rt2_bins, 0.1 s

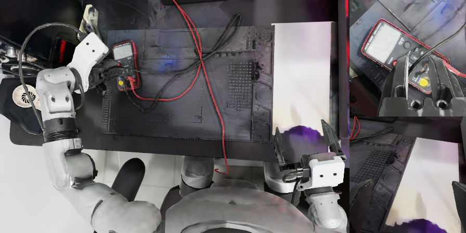R 180 -139 115, 95 17 -25, 19 -98 2, 84. L 329 278 96, 42 -46 -79, -72 -69 2, 21. Camera 151 4 708, 9 20 -98, 2 -98 -20

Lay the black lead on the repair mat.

0 128 128 128 128 128 128 0 119 112 131 124 124 134 171
